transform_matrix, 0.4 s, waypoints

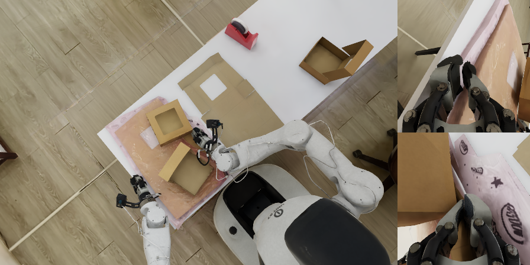R 553 10 34, 89 9 -46, -34 -54 -77, 0. L 568 352 32, 84 -12 -53, 38 -58 73, 0. Camera 422 77 1420, 8 -6 -100, -67 -74 0
right matrix: 0.314 -0.342 0.886 0.553 -0.839 -0.536 0.091 0.010 0.444 -0.772 -0.455 0.034; gripper: 0.000
left matrix: 0.394 0.377 0.838 0.568 0.808 -0.576 -0.122 0.352 0.437 0.725 -0.532 0.032; gripper: 0.000

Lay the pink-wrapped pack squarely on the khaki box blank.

right matrix: 0.334 -0.325 0.884 0.549 -0.840 -0.529 0.123 0.029 0.427 -0.784 -0.450 0.038
left matrix: 0.421 0.360 0.832 0.566 0.807 -0.567 -0.164 0.326 0.413 0.741 -0.529 0.032
